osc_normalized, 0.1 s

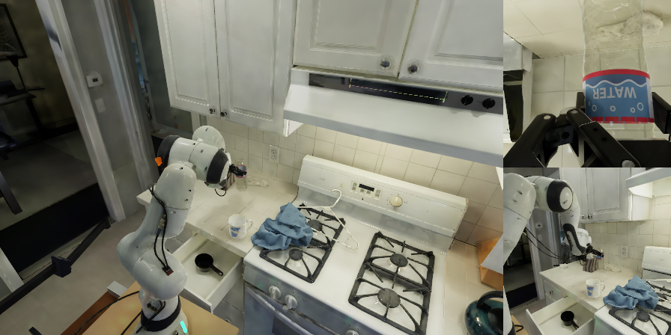R 762 127 189, 79 -30 -54, 35 94 0, 59. Camera -342 -504 980, 76 39 -52, 46 -89 0

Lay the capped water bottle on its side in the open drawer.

[0.000, 0.000, 0.000, 0.000, 0.000, 0.000, 0.55]
